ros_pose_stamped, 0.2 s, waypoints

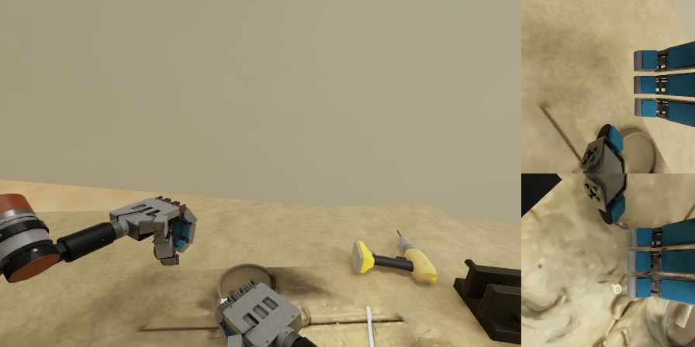R 460 42 5, -1 -5 -100, -99 -13 2, 14, tips -98 -69 134, -91 -98 127, -61 -107 118, -36 -122 113. L 636 214 129, 0 1 -100, 100 4 0, 29, tips -101 67 135, -96 110 132, -68 123 129, -39 134 121. Base. Camera 113 0 545, 94 0 -35, 0 -100 0
right_pose: {position: {x: 0.4599, y: 0.0420, z: 0.0052}, orientation: {x: 0.752, y: -0.659, z: 0.012, w: 0.021}}
right_gripper: {position: 0.0141}
right_thumb: {thumb_x: -0.0982, thumb_y: -0.0685, thumb_z: 0.1338}
right_index: {index_x: -0.0906, index_y: -0.0983, index_z: 0.1272}
right_middle: {middle_x: -0.0612, middle_y: -0.1075, middle_z: 0.1178}
right_ring: {ring_x: -0.0356, ring_y: -0.1223, ring_z: 0.1130}
left_pose: {position: {x: 0.6359, y: 0.2141, z: 0.1291}, orientation: {x: -0.694, y: -0.720, z: -0.003, w: 0.002}}
left_gripper: {position: 0.0295}
left_thumb: {thumb_x: -0.1006, thumb_y: 0.0670, thumb_z: 0.1346}
left_index: {index_x: -0.0956, index_y: 0.1097, index_z: 0.1322}
left_middle: {middle_x: -0.0679, middle_y: 0.1227, middle_z: 0.1290}
left_ring: {ring_x: -0.0395, ring_y: 0.1337, ring_z: 0.1211}
base: {forward: 0.0000, left: 0.0000, turn_left: 0.000}

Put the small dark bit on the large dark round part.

right_pose: {position: {x: 0.4599, y: 0.0420, z: 0.0552}, orientation: {x: 0.752, y: -0.659, z: 0.010, w: 0.019}}
right_gripper: {position: 0.0093}
right_thumb: {thumb_x: -0.0984, thumb_y: -0.0681, thumb_z: 0.1342}
right_index: {index_x: -0.0911, index_y: -0.0991, index_z: 0.1278}
right_middle: {middle_x: -0.0579, middle_y: -0.1017, middle_z: 0.1119}
right_ring: {ring_x: -0.0327, ring_y: -0.1167, ring_z: 0.1070}
left_pose: {position: {x: 0.6366, y: 0.2136, z: 0.1292}, orientation: {x: -0.694, y: -0.720, z: -0.002, w: 0.002}}
left_gripper: {position: 0.0316}
left_thumb: {thumb_x: -0.1005, thumb_y: 0.0674, thumb_z: 0.1344}
left_index: {index_x: -0.0949, index_y: 0.1086, index_z: 0.1315}
left_middle: {middle_x: -0.0673, middle_y: 0.1217, middle_z: 0.1284}
left_ring: {ring_x: -0.0389, ring_y: 0.1326, ring_z: 0.1203}
